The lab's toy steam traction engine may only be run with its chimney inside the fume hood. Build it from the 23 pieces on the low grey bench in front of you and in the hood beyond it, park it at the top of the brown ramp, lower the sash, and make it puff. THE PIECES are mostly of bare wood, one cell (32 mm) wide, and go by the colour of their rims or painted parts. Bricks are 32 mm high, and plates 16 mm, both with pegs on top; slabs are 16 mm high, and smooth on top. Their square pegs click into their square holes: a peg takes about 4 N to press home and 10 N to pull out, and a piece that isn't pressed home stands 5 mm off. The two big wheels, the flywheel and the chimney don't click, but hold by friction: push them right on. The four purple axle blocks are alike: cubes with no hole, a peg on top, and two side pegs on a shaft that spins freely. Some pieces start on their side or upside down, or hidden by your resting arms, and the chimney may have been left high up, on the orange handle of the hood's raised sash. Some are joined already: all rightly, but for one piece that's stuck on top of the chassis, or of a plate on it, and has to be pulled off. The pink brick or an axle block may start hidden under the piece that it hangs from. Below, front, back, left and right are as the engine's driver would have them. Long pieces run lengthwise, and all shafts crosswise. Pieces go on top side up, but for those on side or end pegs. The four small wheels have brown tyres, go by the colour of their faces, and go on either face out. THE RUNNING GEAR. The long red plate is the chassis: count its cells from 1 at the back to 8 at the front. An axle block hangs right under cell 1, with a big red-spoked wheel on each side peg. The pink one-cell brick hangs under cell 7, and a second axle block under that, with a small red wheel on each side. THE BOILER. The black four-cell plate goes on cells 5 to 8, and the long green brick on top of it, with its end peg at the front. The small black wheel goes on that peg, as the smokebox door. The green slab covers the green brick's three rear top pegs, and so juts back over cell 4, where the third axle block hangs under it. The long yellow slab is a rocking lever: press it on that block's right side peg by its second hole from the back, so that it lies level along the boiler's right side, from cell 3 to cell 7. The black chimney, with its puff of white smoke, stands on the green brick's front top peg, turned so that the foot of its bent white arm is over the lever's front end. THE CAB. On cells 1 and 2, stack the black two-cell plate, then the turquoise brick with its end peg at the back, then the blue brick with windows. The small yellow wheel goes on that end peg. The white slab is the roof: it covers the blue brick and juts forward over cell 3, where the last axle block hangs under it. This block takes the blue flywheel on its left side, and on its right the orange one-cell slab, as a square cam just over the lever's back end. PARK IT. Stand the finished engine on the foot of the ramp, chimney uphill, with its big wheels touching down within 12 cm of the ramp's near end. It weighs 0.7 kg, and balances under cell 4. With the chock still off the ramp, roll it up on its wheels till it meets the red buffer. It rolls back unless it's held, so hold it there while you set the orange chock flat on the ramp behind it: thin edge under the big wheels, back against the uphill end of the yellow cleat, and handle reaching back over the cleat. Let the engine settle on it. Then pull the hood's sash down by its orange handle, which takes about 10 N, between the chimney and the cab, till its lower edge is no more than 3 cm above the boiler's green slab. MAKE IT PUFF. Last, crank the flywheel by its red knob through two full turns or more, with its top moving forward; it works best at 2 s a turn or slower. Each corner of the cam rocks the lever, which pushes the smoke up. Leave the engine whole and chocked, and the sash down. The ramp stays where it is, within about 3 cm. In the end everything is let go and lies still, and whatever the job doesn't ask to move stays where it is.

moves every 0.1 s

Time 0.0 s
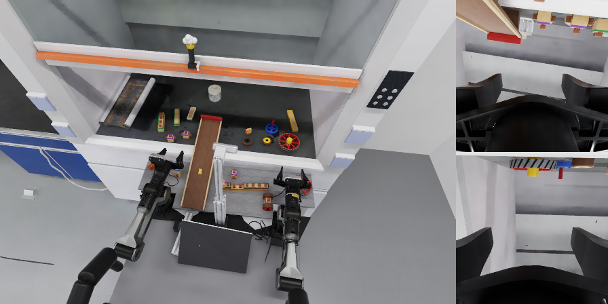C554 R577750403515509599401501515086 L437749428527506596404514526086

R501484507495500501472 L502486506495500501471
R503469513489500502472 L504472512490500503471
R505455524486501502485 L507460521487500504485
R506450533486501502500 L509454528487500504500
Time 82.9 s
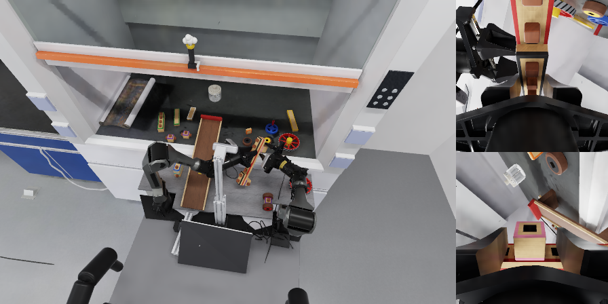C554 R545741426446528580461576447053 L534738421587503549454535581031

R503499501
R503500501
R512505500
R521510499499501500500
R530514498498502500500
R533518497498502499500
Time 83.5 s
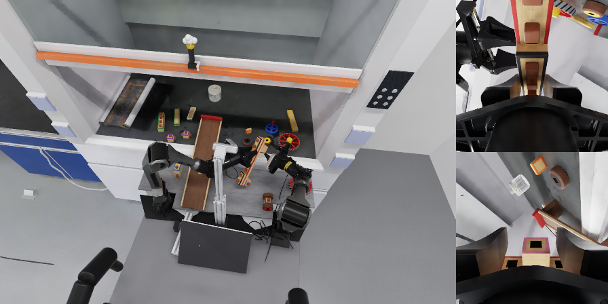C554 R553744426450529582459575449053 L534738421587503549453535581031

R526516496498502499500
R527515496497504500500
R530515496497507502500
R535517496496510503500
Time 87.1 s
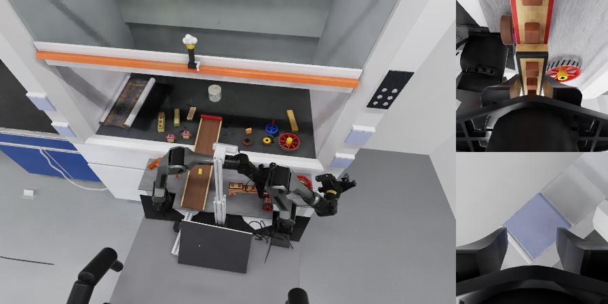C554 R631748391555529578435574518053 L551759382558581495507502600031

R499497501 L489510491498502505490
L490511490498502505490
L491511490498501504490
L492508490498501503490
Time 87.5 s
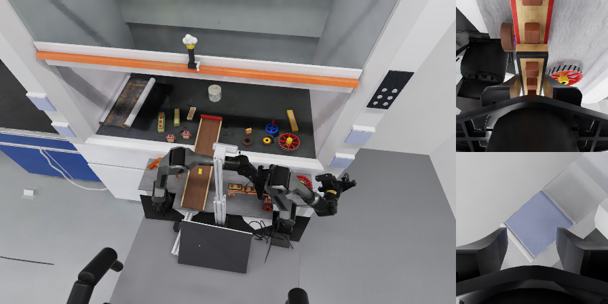C554 R631747391555528579436574519053 L550762381557582495507501600031

L492505491498501503490
L492502492497501503490
L492502492497501503490
L492502492497501503490
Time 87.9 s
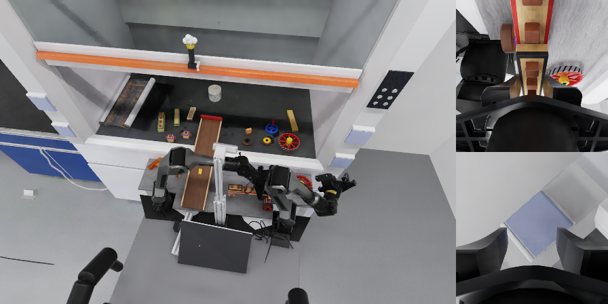C554 R631747391555528579436574519053 L550762381557582495507501600031

L491502492497501503490
L492500493498501503490
L494499494498501502490
L496497496
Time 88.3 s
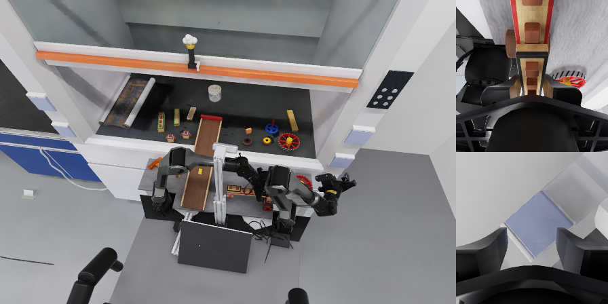C554 R631747391555528579436574519053 L549763380555583493508503600031

L498497498
L499498499
L499499500
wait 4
L499501500
L498502500
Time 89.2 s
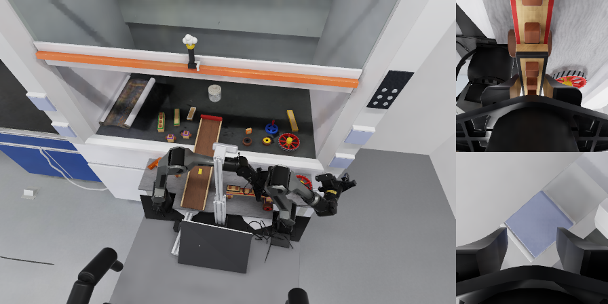C554 R631747391555528579436574519053 L548763379555583492508504600031

hold
hold
L502501500
L502503500
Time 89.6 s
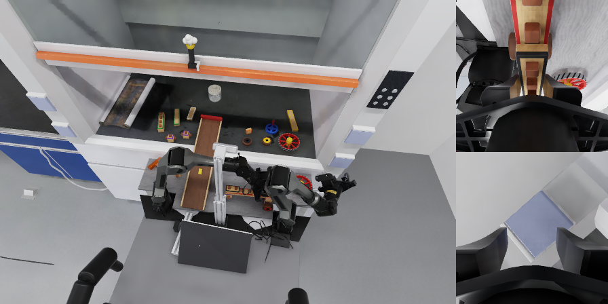C554 R631747391555528579436574519053 L547764379554584492508504600031

L502504500
L502504500500501500490
L501505500
L501506500
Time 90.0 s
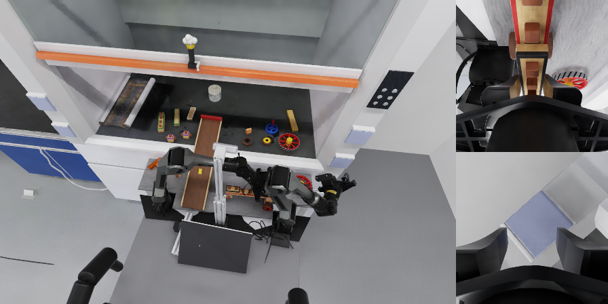C554 R631747391555528579436574519053 L548764379555583492509504599031

L501508501
L501509501
L501508501
L501508501
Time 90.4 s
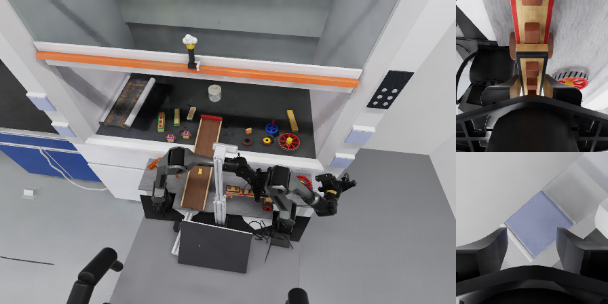C554 R631747391555528579436574519053 L548764379555583491509504599031

L501508501
L501508501
L500508501
L500507501
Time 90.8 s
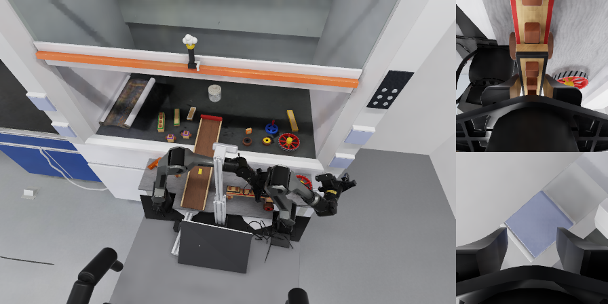C554 R631747391555528579436574519053 L548764379555583491509504599031

L499507501
L499503501
L499502501
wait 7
L493515499500500505490
L488529499500501509490
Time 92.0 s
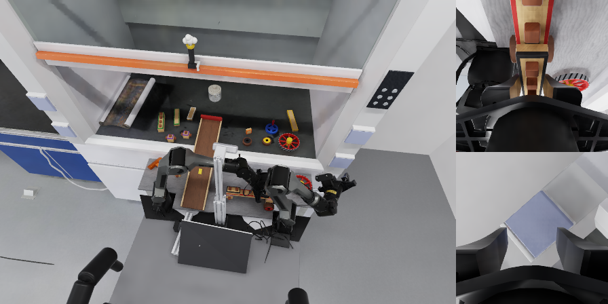C554 R631747391555528579436574519053 L548766379555583491509504599031

L487531499500501509490
L480541499500501514490
L472551498500502518490
L472549498500502518490
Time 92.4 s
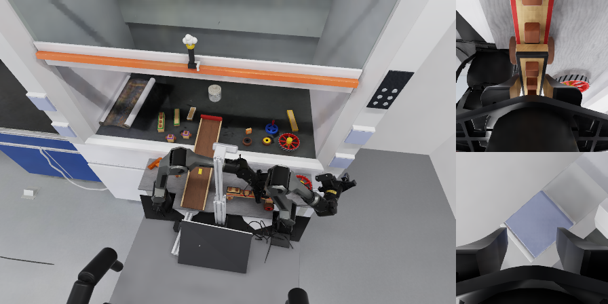C554 R631747391555528579436574519053 L549767379555583491509504599031

L473547498500501518490
L474547499500501517490
L483531500500501511490
L492515500500500505490
L496506501500500502490
L501497501500499499490
L500499501
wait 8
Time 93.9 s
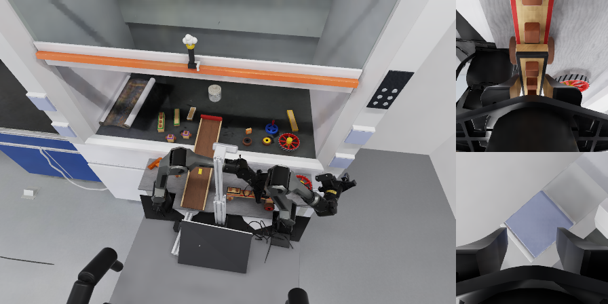C554 R631747391555528579436574519053 L549767379556583492509504600031

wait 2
L495500501500500497490
L492500502499500494490
L490500502499500491490
L491500502499500491490
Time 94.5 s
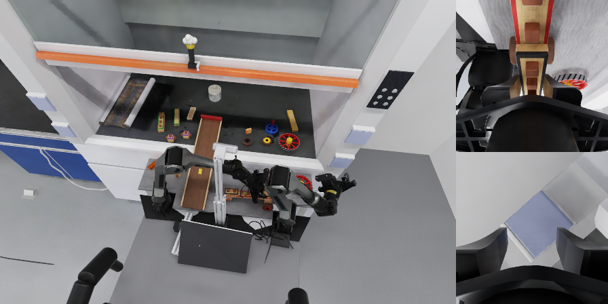C554 R631747391555528579436574519053 L546767379561579492508504600031

L493500502499500492490
L494499501499500493490
L494499502499500493490
L496499501499500494490
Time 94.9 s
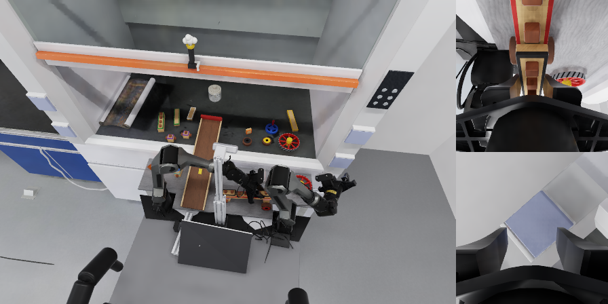C554 R631747391555528579436574519053 L543767379567574491508504600031

L497499501499500495490
L498498501499500495490
L499498500500500497490
L501498500
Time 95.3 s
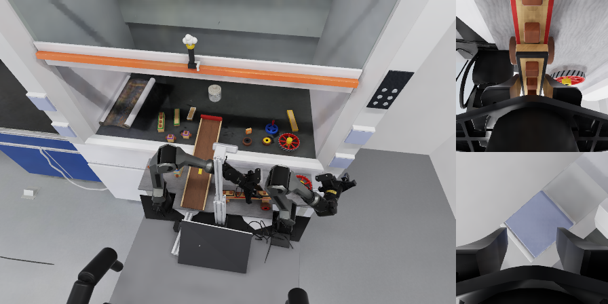C554 R631747391555528579436574519053 L541768379569572491509505600031

L502497500
L503497501
L503497501
L502497500
L502497500
L502498500
L502498500
L502498500
L502498500
L502498500
L502498501
L502498501
L502498500
L502498500500500499522
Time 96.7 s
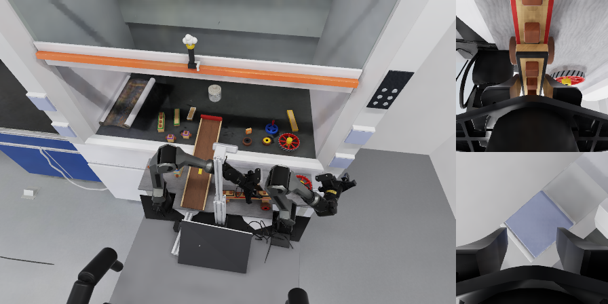C554 R631747391555528579436574519053 L542768379569571491509504600034

L502498500499500499522
L501499501500500499515
hold
hold
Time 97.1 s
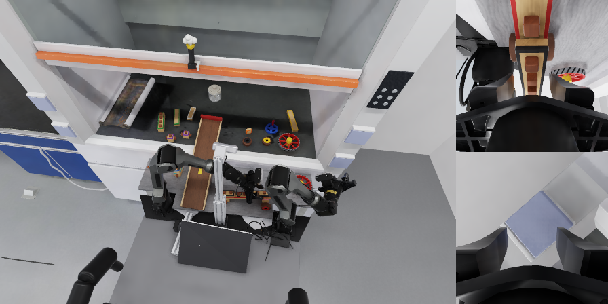C554 R631747391555528579436574519053 L542767379570570490509504599052

L498502500
L498502500
R514502493499507501500 L495495500
R527504486498514502500 L492488500500500502500
R527503486498513502500 L492487500
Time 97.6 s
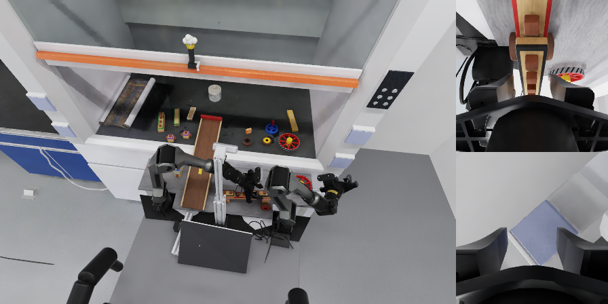C554 R635747389561529573437574523053 L541766380570571491508504600052

R531503482498516503500 L486478499500501503500
R534505479498518504500 L483468499500502504500
R527505483498515504500 L486472499500502503500
R526505481498515505500 L477481502501502508500
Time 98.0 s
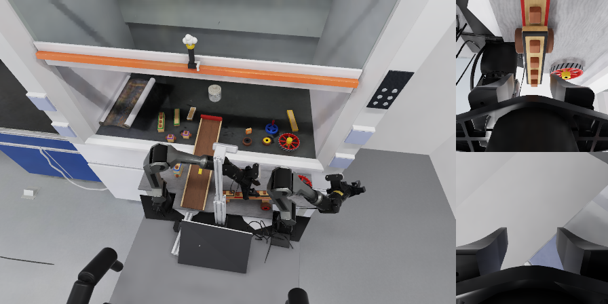C554 R644750383572534561438572533053 L537758379567574489510505599052

R527506479498516505500 L466490503503502513500
R522504483498513504500 L469494503502501513500
R521506482498515505500 L468503505503500514505
R521508480497516506500 L465512507503499516505
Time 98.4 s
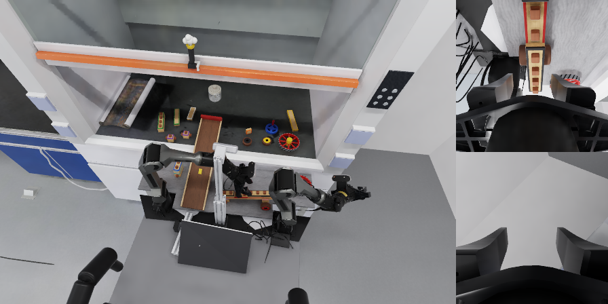C554 R650753378579540547440568542053 L527756380556583490511504599055

R517506483498512505500 L471513506503499513500
R515508483496513506500 L472523505502499514500
R513510483495513508500 L472532504502499515500
R510508487496510506500 L476529503501499513500
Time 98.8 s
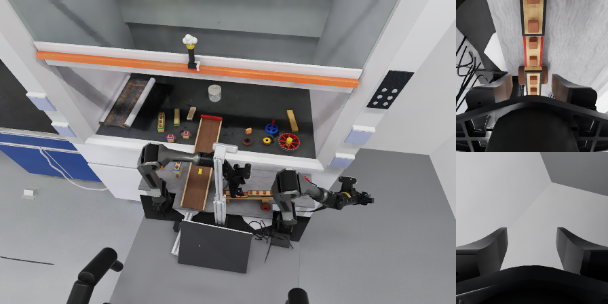C554 R654758372581549533441563551053 L519761382545589493510503599056

R507511486495511508500 L486531502501500510500
R504515487493512510500 L495534500501500507500
R499519486490513513500 L497529500501500506500
R495521485489513514500 L497520500501500505500
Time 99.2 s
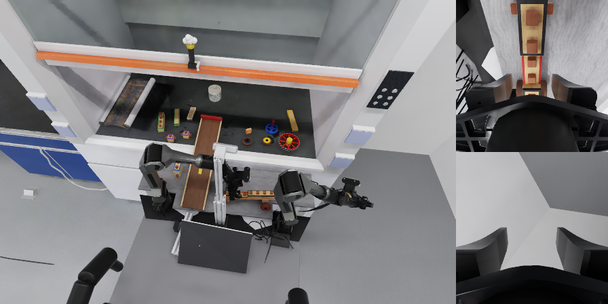C554 R654765368576562518441557557053 L517768382541591493509504600056

R490521486488512515500 L497512500501500504500
R486520487487511516500 L496510500501500503500
R481519488486509516500 L496509500501501503500
R477517488485507517500 L496509499501501503500
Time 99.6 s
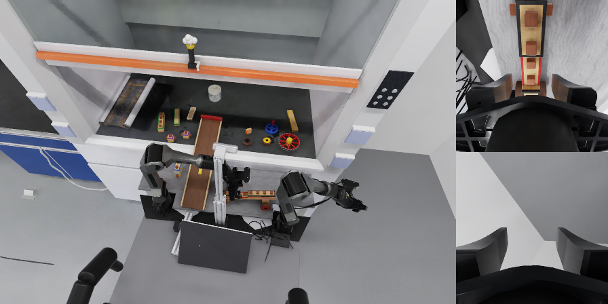C554 R647774365563578501439549562053 L517769382540591494508503600056

R473514492482502516500 L496508499500501503500
R471510496479497515500 L497506499
R472504499478490511500 L498503500
R475499500477485508500 L498502500
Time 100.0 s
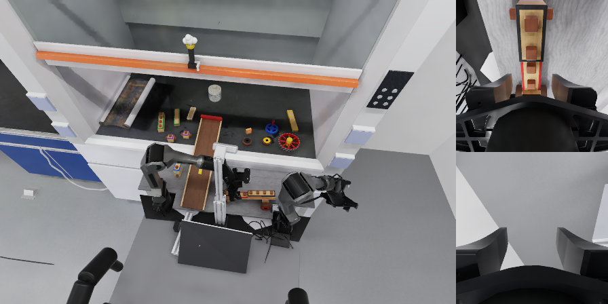C554 R636779367547588490429545554053 L517770382539592494509503600056

R479495500477481505500
R480493499477479503500
R481491496477479502500
R482490494476479501500
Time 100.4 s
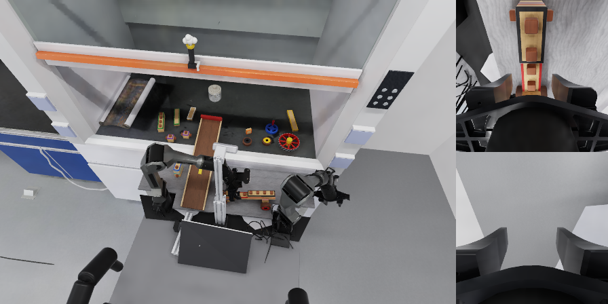C554 R627779372544589486417546531053 L517770382539592494509503600056

R484489495476478498500
R486487497476478496500
R488484506480478491500
R490480514483478487500
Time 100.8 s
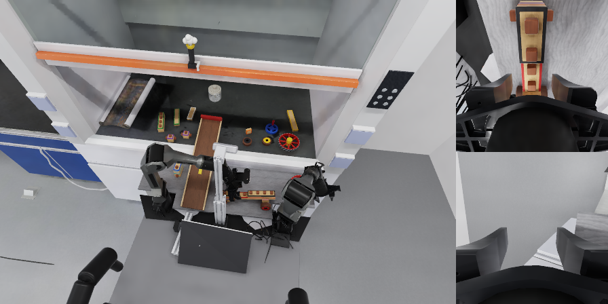C554 R618778378546587485412547504053 L517770382538592493509503600056

R498481507487484487500
R498480509495490488500
R496478513501493488500
R495478516503494488500
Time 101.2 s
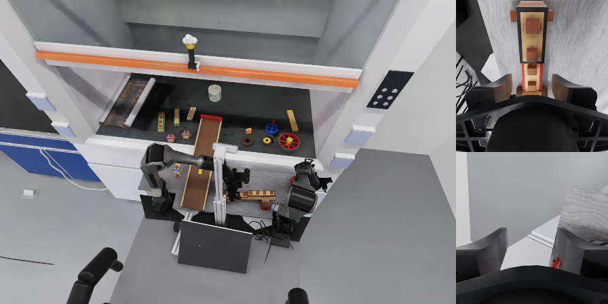C554 R612776386552585494414552496053 L516770382538592493509504600056

R492478518507498492500
R490477520511500495500
R497480513508500495500
R497481514508500496500
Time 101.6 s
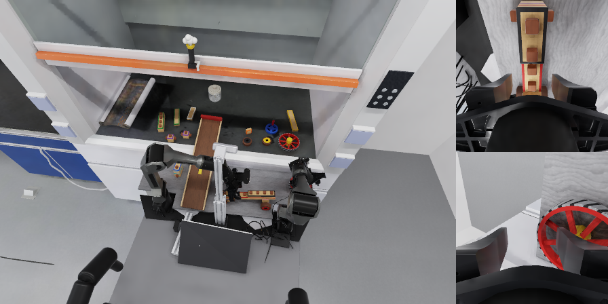C554 R605773394549587507413548504053 L516770382538592493509504600056

R495481520510498498500
R498482518509498497500
R496482522510497498500
R494481527512496499500
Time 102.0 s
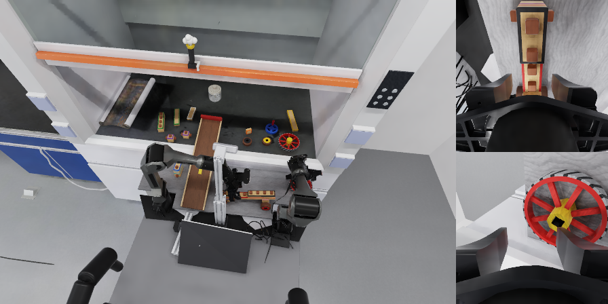C554 R599771400542589518409541510053 L516770382538592493509504600056

R497482525511495498500
R495480527512495499500
R493477529513495500500
R494478527512495499500
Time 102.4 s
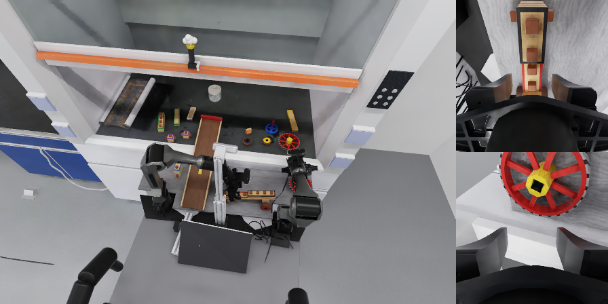C554 R592768409534589531406531513053 L516770382538592493509504600056

R494476528512495500500
R492473531513496501500
R492472532513496501500
R495472536509497501500
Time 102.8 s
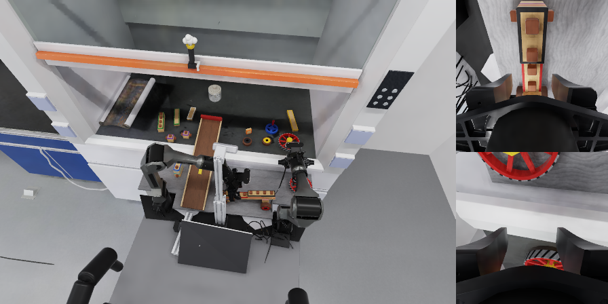C554 R587762419525586544403520516053 L516770382538592493509504600056

R498474539506498501500
R500474542504498502500
R503480529502498499500
R507483529499498499500
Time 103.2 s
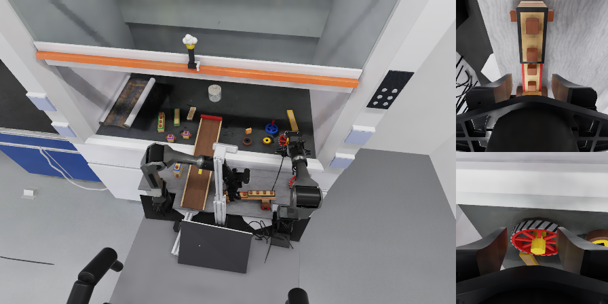C554 R582757431517586547402509518053 L516770382538592493509504600056

R511486533497500500500
R512484540496500501500
R512487528497499499500
R512490525497499499500
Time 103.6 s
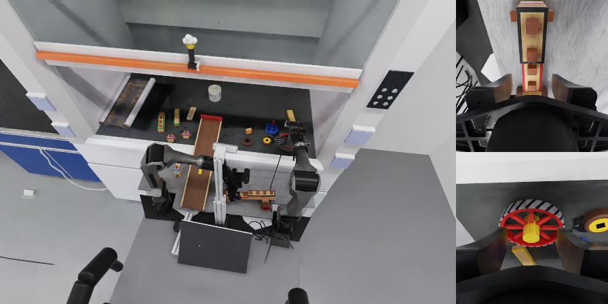C554 R582755443510590543402501519053 L516770382538592493509504600056

R513493525497498499500
R513493526498498499500
R513492522498498499500
R512491514499498497500
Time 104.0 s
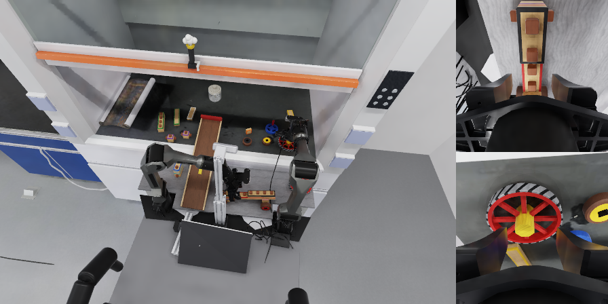C554 R582757452504592540402496519053 L516770382538592493509504600056

R513493508500498496500
R513495505501499495500
R514495504501499494500
R514494504502498494500
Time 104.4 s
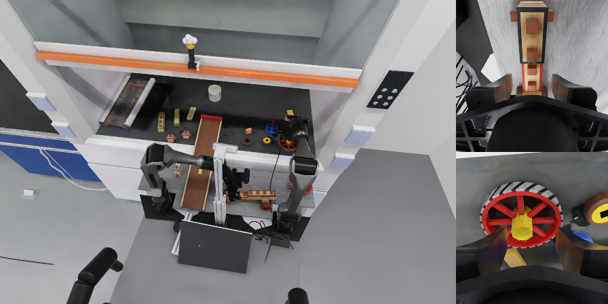C554 R582760454502593537402494519053 L516770382538592493509504600056

R514492505503498494500
R514492506503498493500
R514492506503498493500
R513490505503498493500
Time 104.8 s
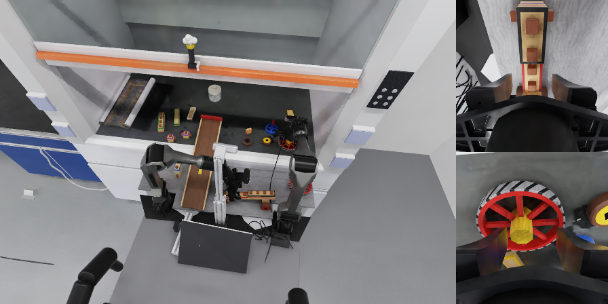C554 R582762455501593537402494519053 L516770382538592493509504600056

R513487503503498493500
R513485501503498493500
R513484501504498493500
R513484500503498493500
R513484500503498493500
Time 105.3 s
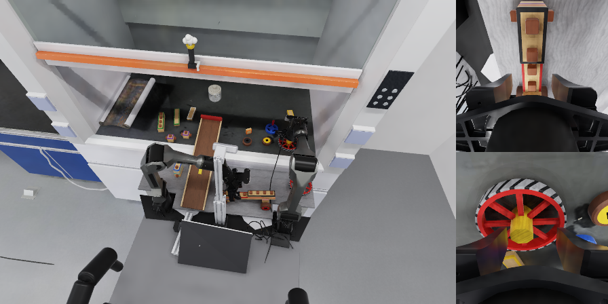C554 R582762456501593537402494519053 L516770382538592493509504600056

R511486500503499494500
R509489498502499495500
R505492498501499497500
R503496499
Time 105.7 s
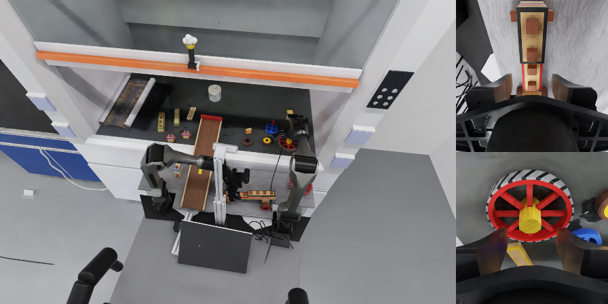C554 R585759456505592539402498518053 L516770382538592493509504600056

hold
hold
hold
hold
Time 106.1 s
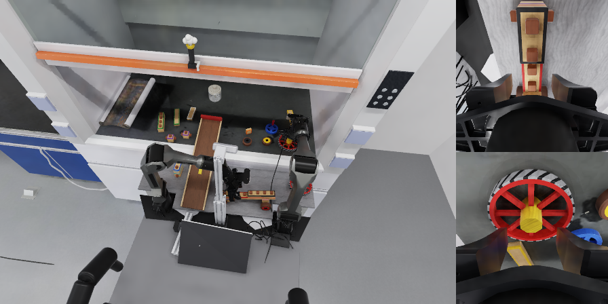C554 R585759456505592539402498517053 L516770382538592493509504600056

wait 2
R500506502 L503505499
R500511505 L505510499
R500514507 L507514499
R501518507 L508514499
R500520506 L508512499
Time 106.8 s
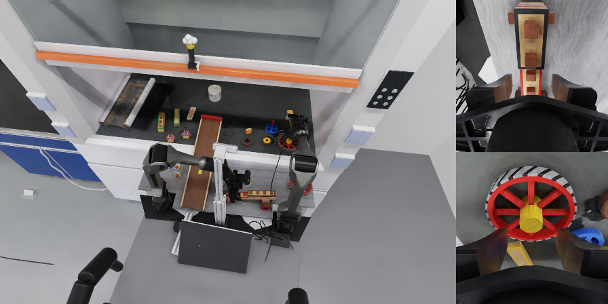C554 R585761458505591540402498517053 L517774382537593493508504600056

R500516504 L507507498
R500515504 L506506498
R500515504 L506507498
R500516504 L507508498
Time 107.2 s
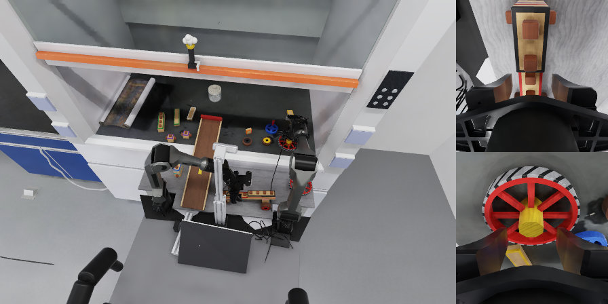C554 R585763459505591540402498517053 L519777382537593493508504600056

R500514503 L505506498
R500513503 L505504498
R500513503 L505504498
R500511502500500500460 L505503498501500498460
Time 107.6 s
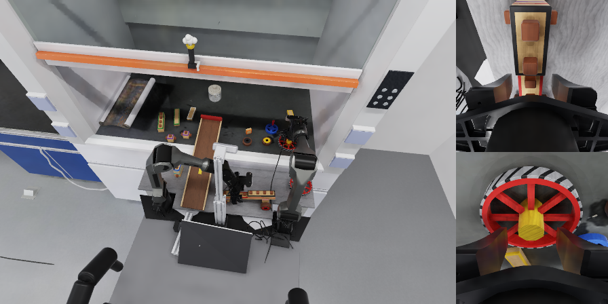C554 R586765459505591540402498517046 L519778382537593493508504600049

R499510501500500500460 L504502498501500498460
R499509501499500500474 L503501499501500499473
R499508501499500500486 L503501500500500499484
R499508500499500500486 L503501500500500499484
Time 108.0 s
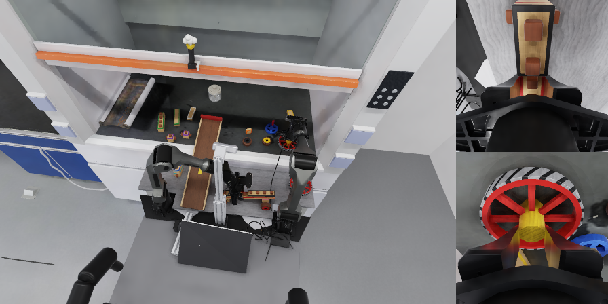C554 R586765460505591540402498517027 L519778382538592493508504600031

R499508500499500500486 L503500500501500499484
R499508500 L503500500
R499507500 L502500500
R499507500 L502500500
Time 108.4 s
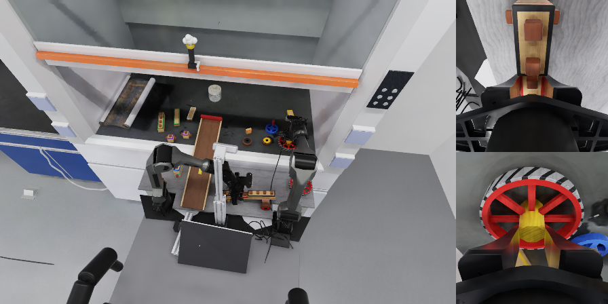C554 R586765460506591541401498517027 L519778382538592493508504600031

R499507499 L502500500
R499506499 L502500500
R499506499
R499506499
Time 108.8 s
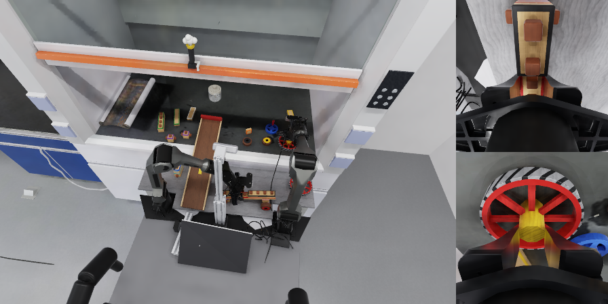C554 R586765460506591541401499517027 L520778381538592494508503600031

R499506499
R499506499
R500506499
R500506499
R499506499
R499506499
R499506499 L501488501
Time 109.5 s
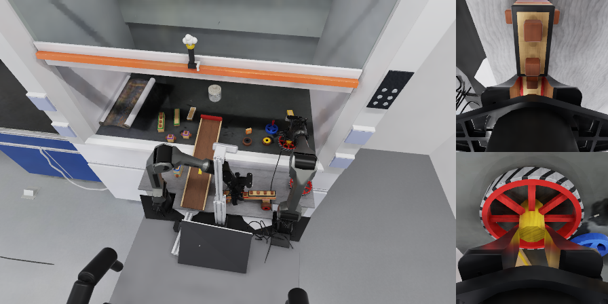C554 R586765460506591541401499517027 L520778381538592494508503600031

R500506499 L502475501500499499490
R500506499 L504465509497493498490
R499506499 L507456517495487496490
R499506499 L509455525493482495490
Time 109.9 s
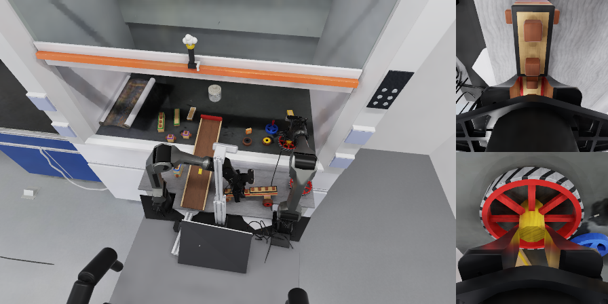C554 R586765460506591541401499517027 L522773384538592494499506600031

R499506499 L509458529492479494490
R499506499 L508463530491479494490
R499506499 L507464529491479493490
R500506499 L506463529491479493490
